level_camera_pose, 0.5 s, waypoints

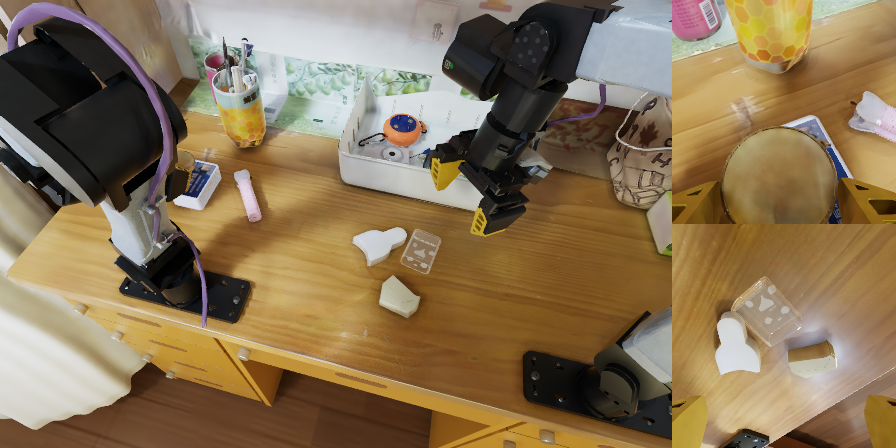R 178 409 324, -16 98 -9, 42 -1 -91, 75. L -279 485 464, 46 53 71, 82 5 -57, 54. Camera 560, 1 82 58, 100 -1 0
R544602331484598491542499409075 L430621366546553571582505443054

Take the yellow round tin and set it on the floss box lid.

L434623365550547572582499443014
